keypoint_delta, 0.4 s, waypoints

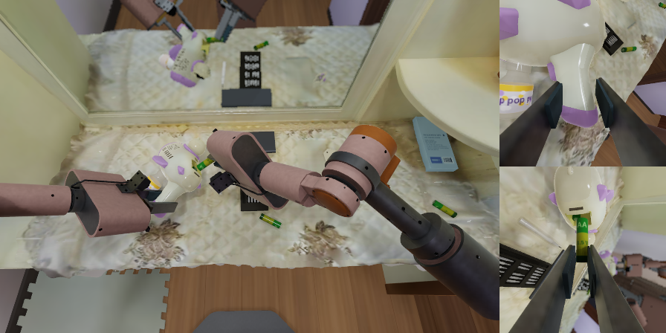R -70 467 241, -55 66 51, -53 -75 40, 13. L -178 513 167, 57 79 24, 68 -28 -67, 33. Camera 591, -1 90 43, 100 1 0

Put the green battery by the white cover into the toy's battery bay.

R488509507494490504507509495 L500500500492503508507497493
